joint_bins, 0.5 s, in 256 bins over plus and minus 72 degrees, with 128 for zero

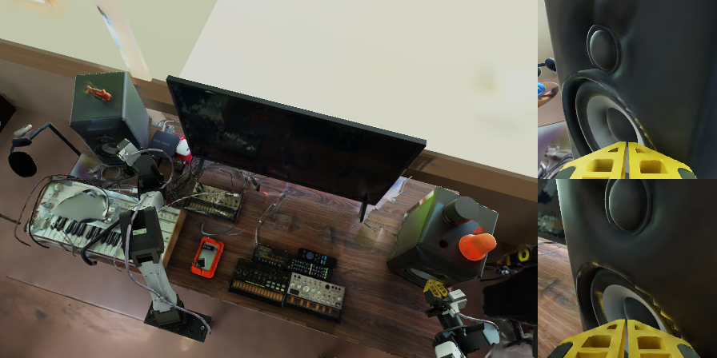R joints -49 95 35 28 -80 -33, 325 -428 151, 84 54 -8, 55 -84 2, 0. L joints 28 127 76 46 -36 -7, 468 676 157, 42 90 -8, 91 -42 5, 0. Camera 45 42 1258, 39 9 -92, 28 -96 2

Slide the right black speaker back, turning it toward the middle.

124 125 122 117 118 120 0 131 131 122 125 121 128 0
